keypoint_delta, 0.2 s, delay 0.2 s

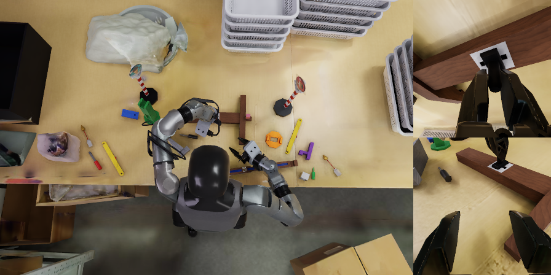R 118 1276 253, -71 34 61, 68 10 73, 49. L 32 1284 376, 21 95 22, -87 8 49, 12. Camera 1340, 0 98 22, 100 0 0

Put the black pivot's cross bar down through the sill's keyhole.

R500500500497499497503500503 L499501500479502510523498485
